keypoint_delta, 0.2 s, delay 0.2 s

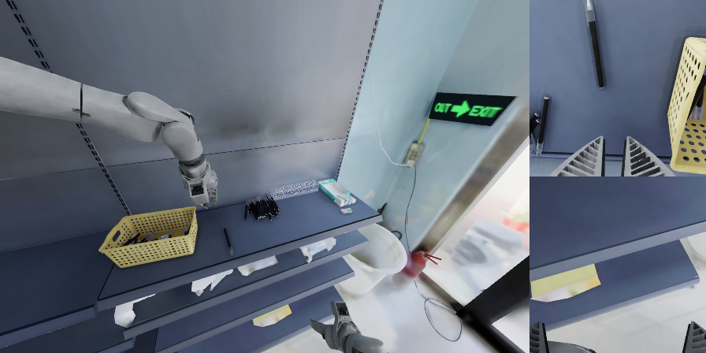R 255 860 272, 1 87 49, 100 -1 1, 119. L -217 410 492, -5 94 33, -95 5 -31, 16. Base. Camera 593, 0 50 86, 100 0 0

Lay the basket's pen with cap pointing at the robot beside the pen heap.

R500500500 L420517517503504485495507481 B500500500
